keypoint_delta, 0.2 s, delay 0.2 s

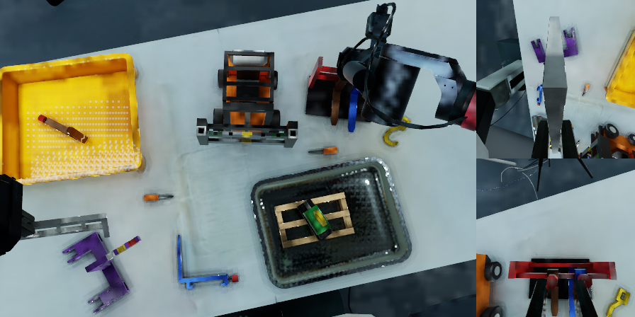R 264 797 379, 8 83 55, 99 0 -14, 27. L -352 667 28, 23 94 -24, -22 29 93, 10. Camera 992, 0 98 21, 100 0 0

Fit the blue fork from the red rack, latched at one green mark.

R532479486496500502505500500 L500500500502498491498503509
